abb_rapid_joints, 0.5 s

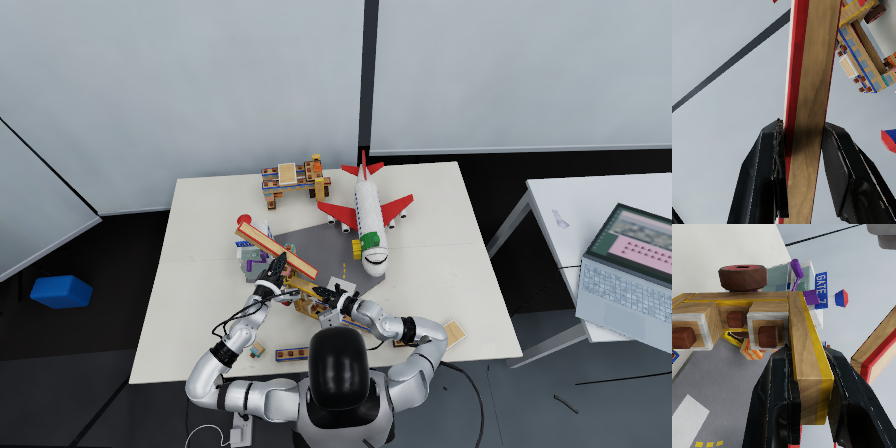R joints -52 -44 47 -44 -21 35 32, 281 51 197, 54 79 -29, 38 9 92, 16. L joints -35 86 -13 -35 37 11 -23, 354 134 294, 92 -39 -9, 15 54 -83, 22. Camera -83 6 1153, 52 -3 -85, -9 -100 -2
T_ROB_R: MoveAbsJ [-52.0,-44.1,46.6,-43.6,-20.9,35.4,31.7], vmax, fine, tool0;
T_ROB_R: g_MoveTo 15.6;
T_ROB_L: MoveAbsJ [-35.0,85.7,-13.5,-35.1,36.8,11.4,-23.4], vmax, fine, tool0;
T_ROB_L: g_MoveTo 22.1;

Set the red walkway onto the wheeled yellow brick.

T_ROB_R: MoveAbsJ [-63.8,-35.3,44.3,-44.8,-19.8,69.4,47.3], vmax, fine, tool0;
T_ROB_R: g_MoveTo 0.4;
T_ROB_L: g_MoveTo 7.2;
